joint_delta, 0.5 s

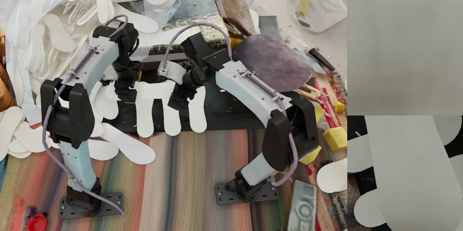R joints 26 84 72 -49 -17 -40, 300 -45 193, 28 47 -83, 93 -36 11, 84. L joints -21 110 100 -76 8 -99, 345 91 157, 2 -15 -99, 98 -21 5, 75. Camera -202 -1 893, 50 -4 -86, -9 -100 -1

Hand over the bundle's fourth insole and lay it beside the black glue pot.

R498510522510452456501 L472518544486515518495
